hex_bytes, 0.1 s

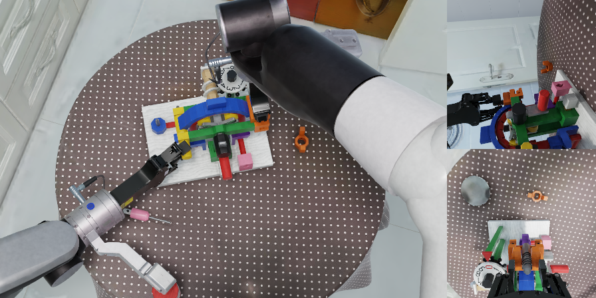R 54 907 386, 8 100 2, 19 0 -98, 34. L -68 953 317, 74 13 66, -16 99 -2, 16. Camera 1075, 0 95 32, 100 0 0

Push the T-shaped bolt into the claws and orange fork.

8978057B87FF7DA82B814800800800800800800FFF
